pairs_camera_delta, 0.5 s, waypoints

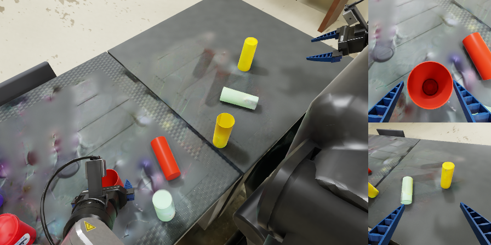R 442 -252 807, -76 2 65, 43 -74 52, 101. L -211 179 668, -13 -20 97, 98 -14 10, 89. Camera 767, 1 -55 -84

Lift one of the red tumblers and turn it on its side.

L: position x=-2 y=-4 z=+14 rotation rx=+0.0 ry=+0.2 rz=+0.3 grip=-53
